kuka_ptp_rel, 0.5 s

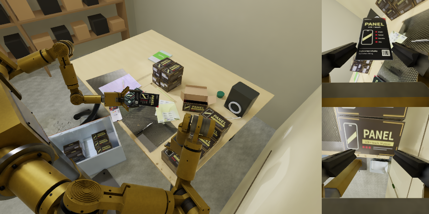R joints -48 41 87 -99 58 134 28, 435 -450 133, 1 3 -100, 0 -100 -3, 91. L joints -15 98 66 -107 -10 77 -100, 557 -7 185, 86 -41 -30, -46 -37 -81, 88. Camera 133 -643 983, 45 47 -76, 72 -69 0

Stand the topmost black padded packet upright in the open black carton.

R: PTP_REL {A1 -1.90, A2 7.24, A3 5.39, A4 5.67, A5 1.84, A6 -7.92, A7 0.58}
L: PTP_REL {A1 0.02, A2 0.09, A3 -0.10, A4 -0.04, A5 -0.13, A6 -0.08, A7 -0.01}
L: GRIP(76.0)
